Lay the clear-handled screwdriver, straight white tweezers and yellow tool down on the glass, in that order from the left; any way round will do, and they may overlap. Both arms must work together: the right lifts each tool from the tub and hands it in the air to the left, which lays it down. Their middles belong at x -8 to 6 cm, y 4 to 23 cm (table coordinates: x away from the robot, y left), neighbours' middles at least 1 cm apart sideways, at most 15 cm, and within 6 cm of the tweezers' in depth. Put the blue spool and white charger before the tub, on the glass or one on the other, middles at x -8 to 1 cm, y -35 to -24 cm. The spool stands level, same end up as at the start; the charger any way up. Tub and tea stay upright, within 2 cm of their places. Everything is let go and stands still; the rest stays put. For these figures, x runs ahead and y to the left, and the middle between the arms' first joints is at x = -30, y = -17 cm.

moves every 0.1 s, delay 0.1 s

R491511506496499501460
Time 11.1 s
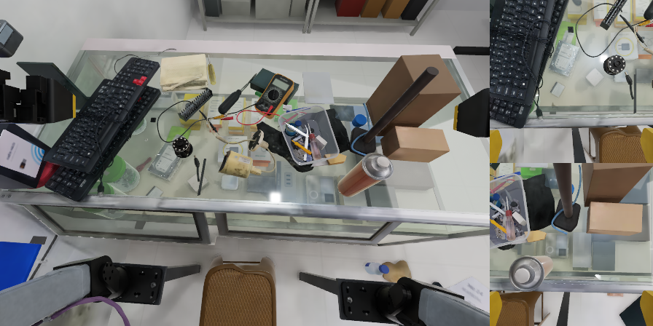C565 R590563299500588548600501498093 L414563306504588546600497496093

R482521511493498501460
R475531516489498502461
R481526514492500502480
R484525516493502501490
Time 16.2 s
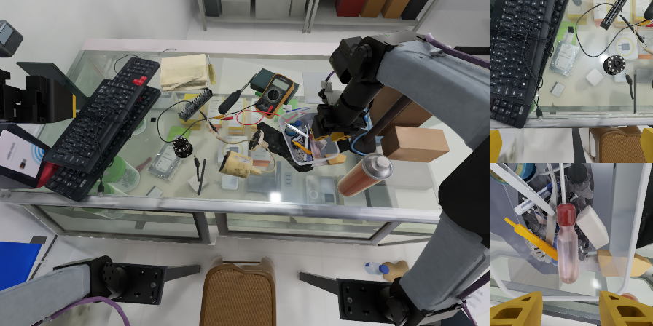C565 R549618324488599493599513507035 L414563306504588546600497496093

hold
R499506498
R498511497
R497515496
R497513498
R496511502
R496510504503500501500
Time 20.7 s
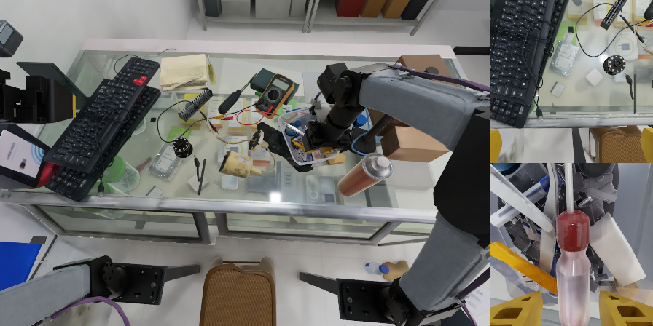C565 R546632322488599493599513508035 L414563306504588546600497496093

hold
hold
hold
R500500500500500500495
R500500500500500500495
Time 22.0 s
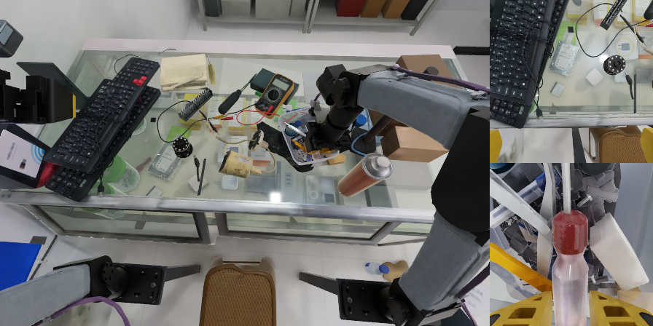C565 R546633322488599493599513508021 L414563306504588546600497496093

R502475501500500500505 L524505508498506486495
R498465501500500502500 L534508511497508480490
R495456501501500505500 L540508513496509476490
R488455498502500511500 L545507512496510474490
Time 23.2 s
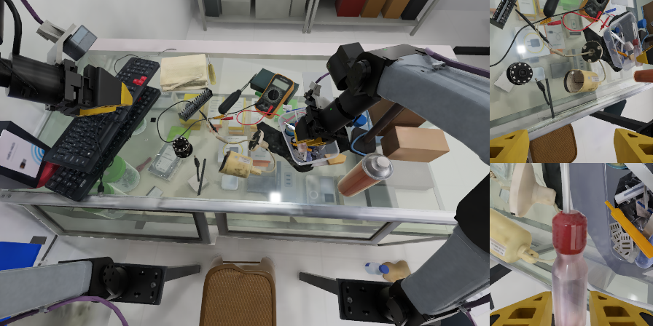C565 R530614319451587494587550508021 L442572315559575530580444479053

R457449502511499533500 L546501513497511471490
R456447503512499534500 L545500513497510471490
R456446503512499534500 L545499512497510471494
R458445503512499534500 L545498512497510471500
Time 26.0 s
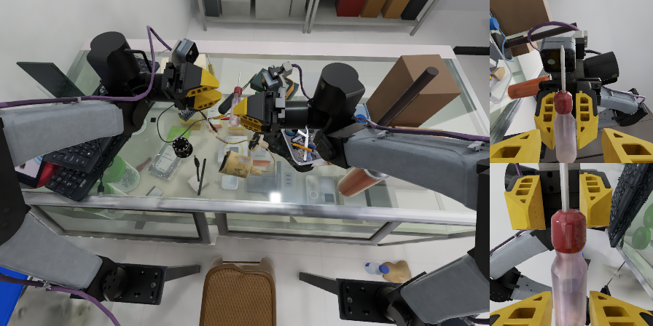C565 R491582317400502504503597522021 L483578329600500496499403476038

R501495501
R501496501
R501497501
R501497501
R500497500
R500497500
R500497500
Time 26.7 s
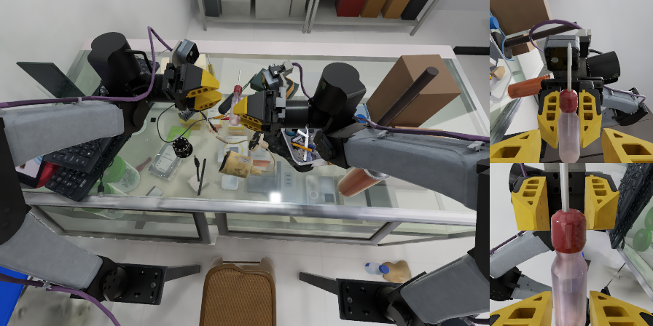C565 R491582317400501504502597524021 L483578329600500496499403476038

R500497500
R500497500
R500497500
R500498500
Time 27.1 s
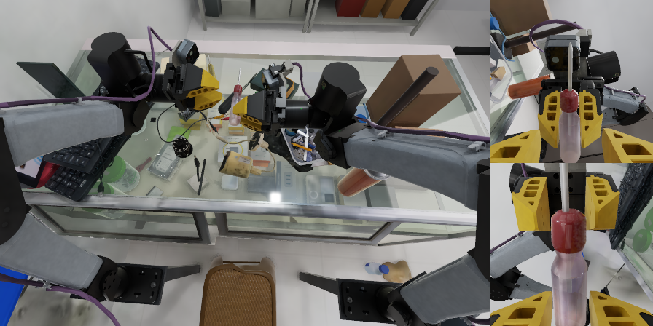C565 R491581317400501504502597524021 L483578329600500496499403475038

hold
hold
hold
hold
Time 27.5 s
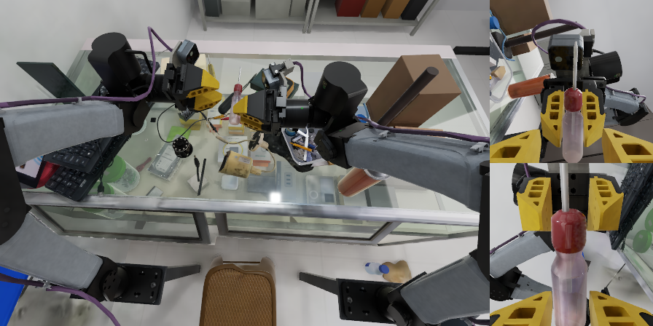C565 R491581317400501504502597525021 L483578329600500496499403476038

hold
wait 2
L508499499
L515498498
L519497498
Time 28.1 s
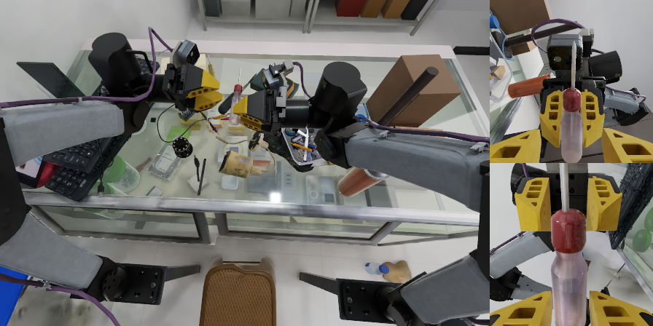C565 R491581317400501504502597524021 L484578328600500495499403476038

L516497501
L512497504
L510497507501496500500
L511497507501497500500
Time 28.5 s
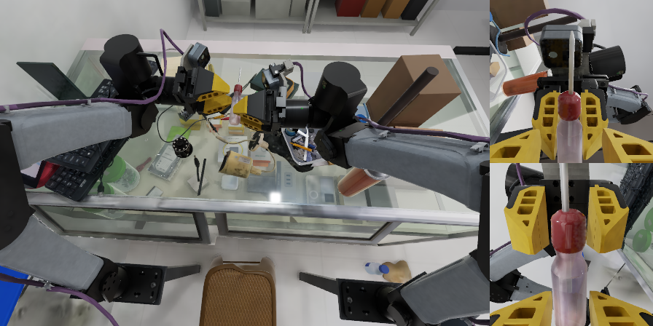C565 R491581317400501504502597524021 L489578326600500493499403477038

L512496507501497499500
L509496507501497499500
L508494508502497499500
L508491508503497499500
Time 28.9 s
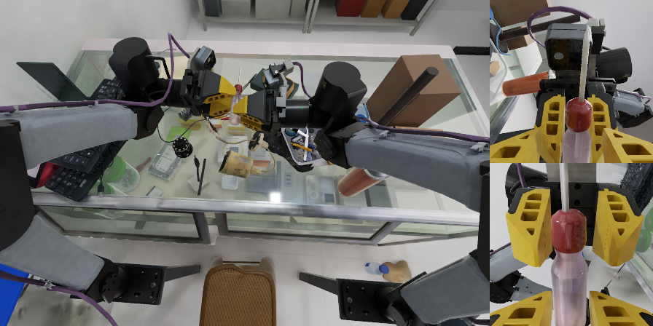C565 R491581317400501504502597524021 L492580326600501493499402479038

L507490507503497499500
L506490507503497499500
L504491508503497499495
L502490508503498499495
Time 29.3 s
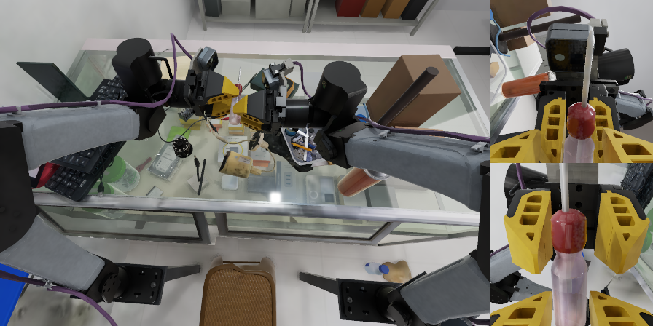C565 R491581317400501504502597524021 L493580326600501493500402479037

L502491507503498499490
L502491507503498499490
L502493506502498499490
L502496504502499499490
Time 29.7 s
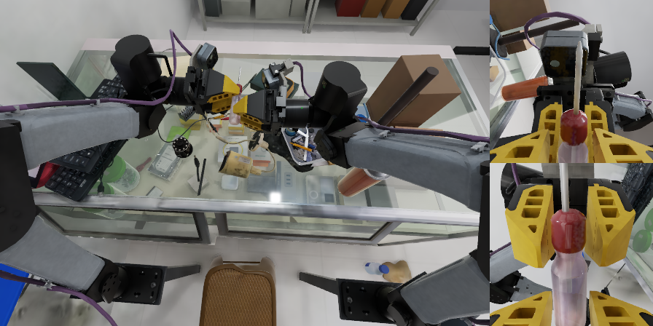C565 R491581317400501504502597524021 L493578327600501495499403477024

L501498502501499499490
L501498501501500499490
L501498501501500499495
L501498501501500500495
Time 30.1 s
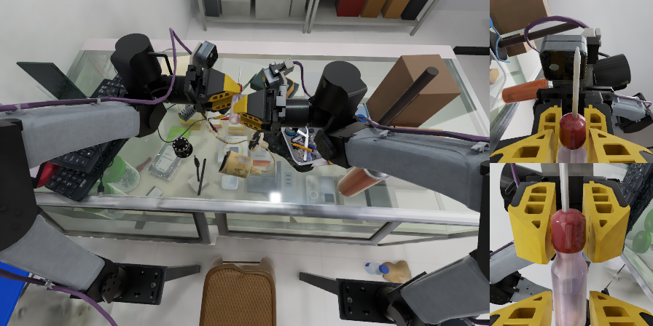C565 R491581318400501505502597524021 L494578328600500495499403477020

L501498500501500500495
L500498500501500500505
L500498500
L500498500
L500498500
L500498500
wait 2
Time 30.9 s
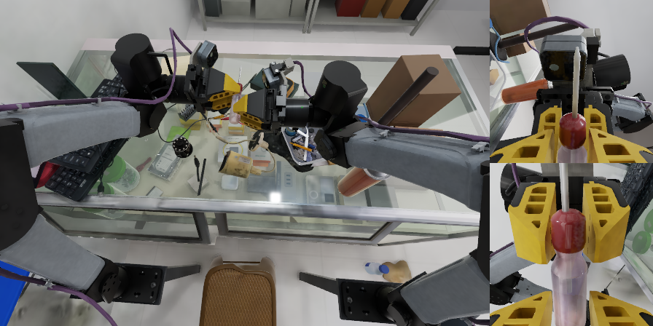C565 R491581318400501505502597524021 L494578328600500495499403477020

hold
R500501499499499500514
R500501499499499500513
R500501499500499500508
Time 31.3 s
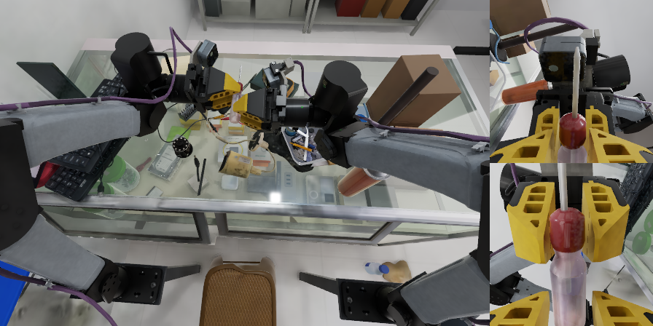C565 R491581318400501505502597525029 L494578328600500495499403476020

L499502498
L498502498
L498502498
R510502500500500498495 L488504498499500502500
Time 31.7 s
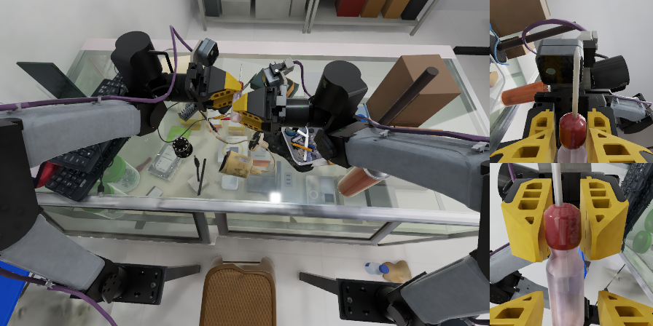C565 R491581318400501504502597525033 L494577328600500495499403475020

R520504501501499496495 L477505498499499503500
R525508502503498491491 L469509495498499507500
R529512505505497486493 L461509492499499511500
R526515506507496481500 L460513487499500515500
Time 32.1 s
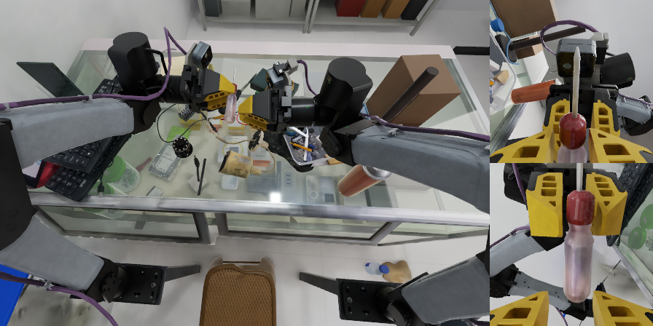C565 R494582318400505502506596527025 L489581330600505499505403477020

R523519505507494477500 L461515482498502518500
R522526501506493474500 L459523477496502521500
R524533498504493473500 L455529475494500524500
R526543498502494471500 L451533474493499526500
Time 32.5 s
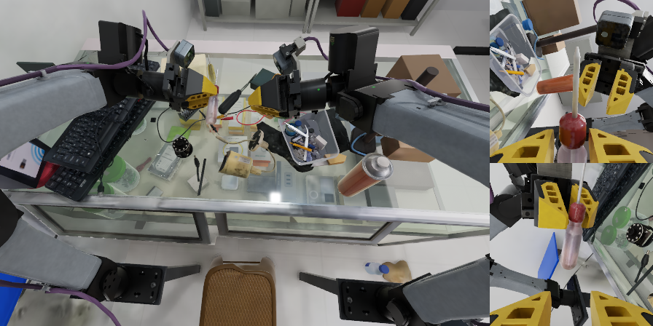C565 R499579322403523500521589541023 L479582330598521502521406473020

R528554499499495469500 L451537474491499526500
R530557499498495468500 L456538474489500524500
R531553499499495468500 L460535477490500522500
R531547499501495469500 L460532481491499522500
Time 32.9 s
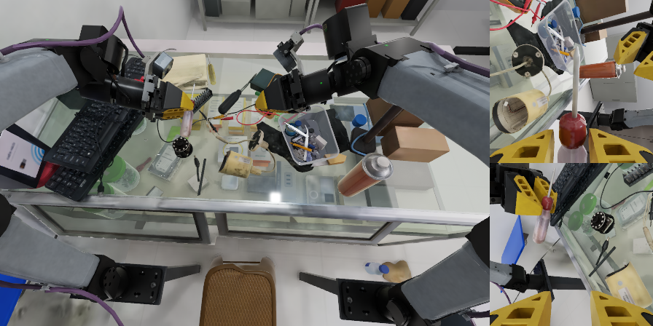C565 R504586324411546499539577551023 L465590326589546505546415475020

R531544499501494469500 L460529484492498521500
R532543500501494469500 L459527485492497521500
R532543501501494469500 L460525485493497521500
R533543500501494469500 L460524484493497521500
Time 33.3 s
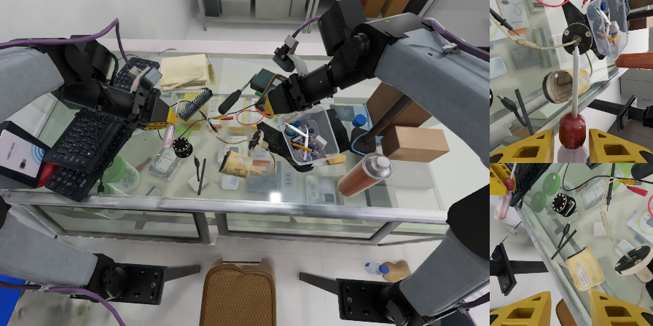C565 R511593328428569501556557560023 L451600323573568505567429480020

R532542499501494469500 L460523482493496521500
R533541500501494469500 L459523480493496521500
R532540501501494469500 L459523478493496521500
R531540500501494469500 L459522478494496521500
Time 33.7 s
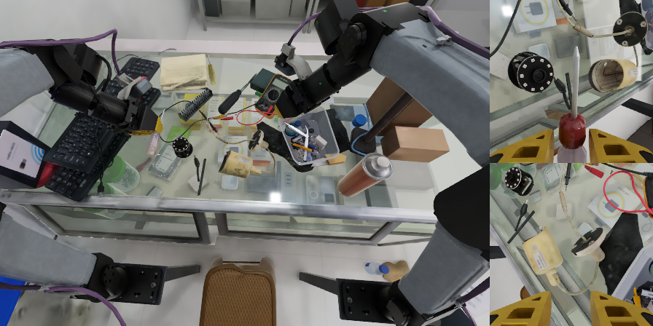C565 R518598331445583505565538566023 L441607322558581506581444483020

R531539500501494469500 L459522479494496521500
R532538500502494469500 L459522480495495522500
R532537502502494469500 L458522482496495522500
R532537502502494469500 L460522485497495522500
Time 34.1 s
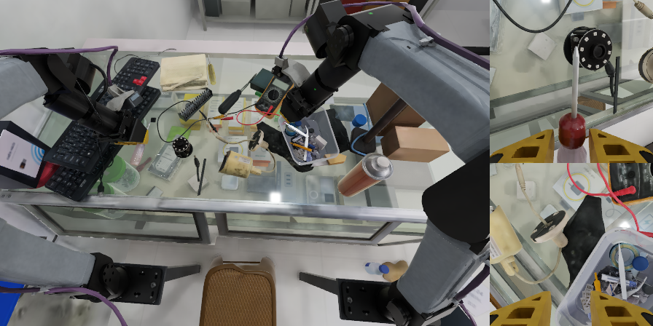C565 R524605334469594512568513572023 L427615317536593503593465489020

R532538502502494470500 L462521488499495521500
R527533500500496475500 L472515491499496515500
R525535498499496477500 L477514492500496513500
R523537499499497478500 L481514494500496512500
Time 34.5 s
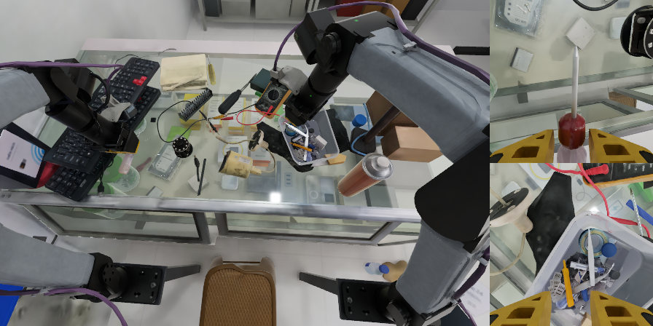C565 R530609336488598518566494575023 L419620316518598502598482490020

R521539499498497479500 L483516493499495512500
R517534498497498483500 L488511494499495508500
R515532498497498485500 L492510495500495506500
R515531497497498487500 L494510494499495505500
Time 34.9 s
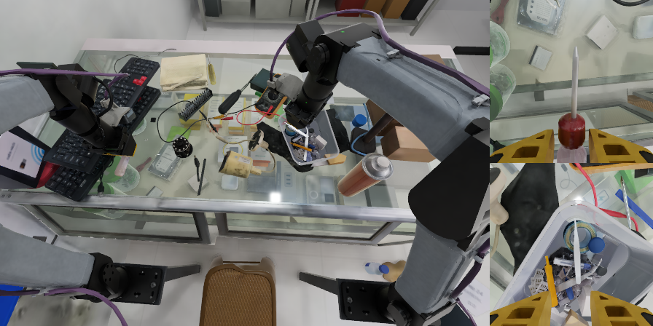C565 R532613337499598521563484576023 L415623316509600503599491491020

R514531496497498487500 L496512493499495505500
R513532496496498487500 L497511493499496505500
R512531496496499487500 L498512493499496504500
R512532496496499487500 L499511493498496504500
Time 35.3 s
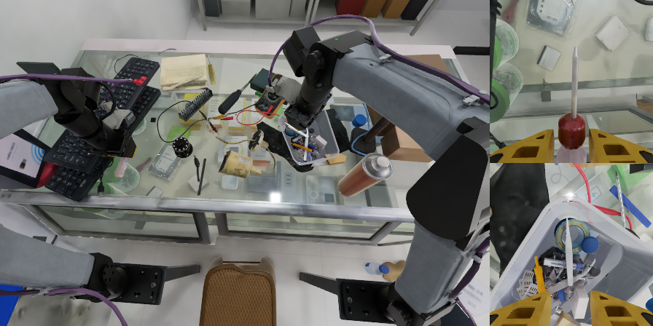C565 R533616338504597523561479577023 L414626315505600503600496492020

R512530494496499488500 L498510494498496504500
R512527493495499490500 L499508494498496503500
R512524493495499491500 L500508492498496501500
R511522493495500492500 L500508491497496500500
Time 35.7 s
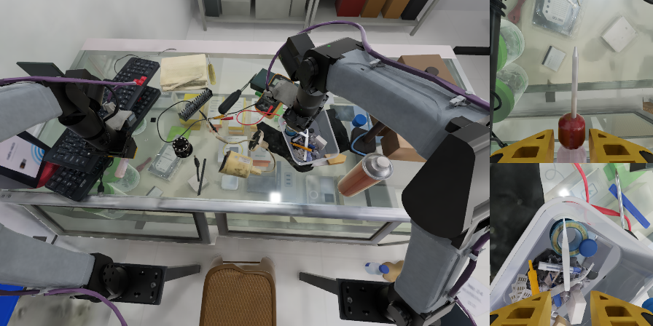C565 R533618339507597525559476577023 L413627316501600504600499492020

R511523492494500492500 L501507491497496500500
R511523491494500492500 L501507491497496500500
R509520492494500493500 L501507492497496500500
R507513493496500495500 L501505493498497500500
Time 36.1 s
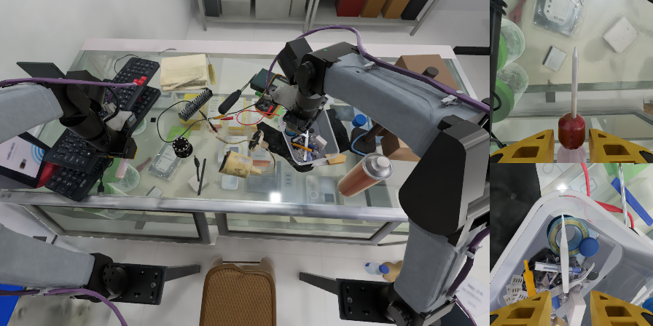C565 R535622338511597523558475577023 L413628315501600504600499493020

R504504496498500498500 L501503496
R502499497 L501502498
R500497498
R500497499
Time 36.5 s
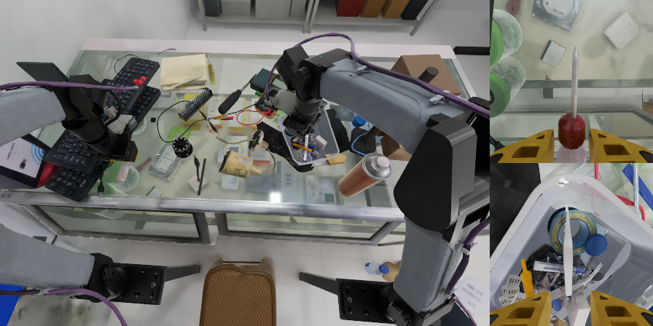C565 R536625337514597521557475578023 L413629313501600502600499496020

R500497499
R500497499
R500497499
R500497499
R500497499
R500497499
R500497499
R500497499
R500497500
R500497500
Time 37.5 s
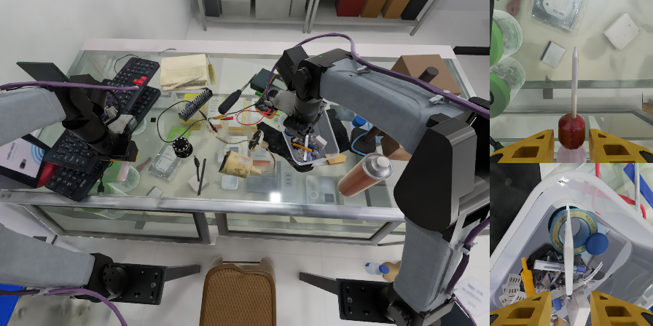C565 R536625337514597520557475578023 L413629314501600502600499496020

R499497500
R500502501 L500509499
R501507502 L500516499
R502510502 L500521499
R502510504 L499518502
R501510507 L499517504
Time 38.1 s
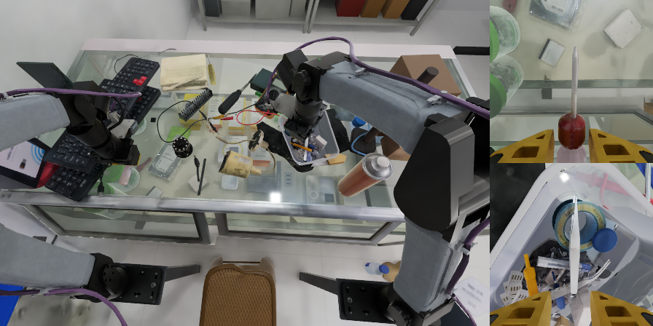C565 R537626335515597518557476579023 L413632312501600502600499496020

R499510510503500502500 L499516504
R499512510503500502500 L499517502
R499514510 L500517501
R500515509 L500517500
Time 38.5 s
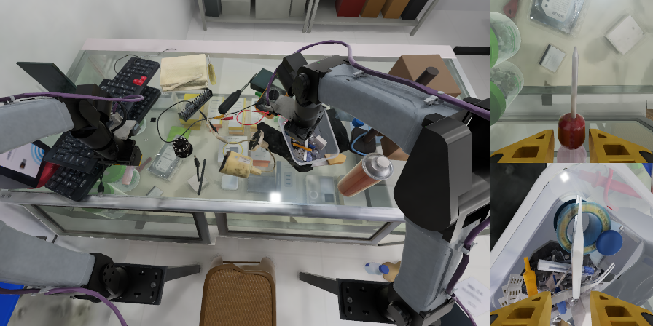C565 R537628336515597519557476579023 L413635313500600504600500496020

R500516510 L500517500
R501517509 L500515499
R501516509 L500512499
R502515508 L500510499
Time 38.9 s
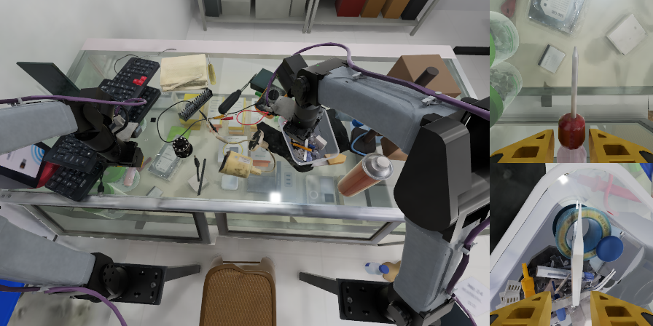C565 R537629336514597520556475579023 L413637313500600504600500496020

R502514508 L500509499
R502514507 L500509498497500499500
R502514507 L500507498
R502514507 L500504499
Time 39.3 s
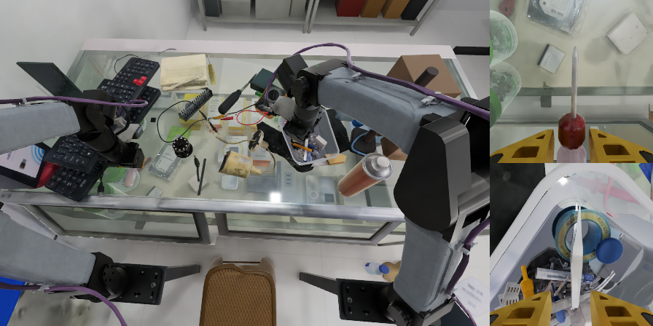C565 R536629337514597521556475579023 L413639313501600503600500496020

R503514505
R502511503
R501506501
hold
